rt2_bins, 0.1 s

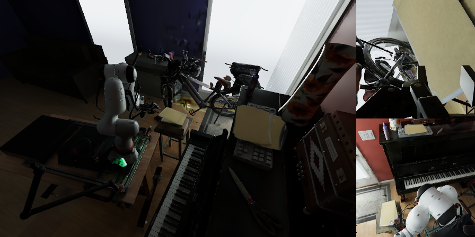R 511 -68 98, 40 -78 -48, -21 44 -87, 39. Camera -556 -518 1102, 69 17 -70, 23 -97 0

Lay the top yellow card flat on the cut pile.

0 128 131 118 139 133 128 105
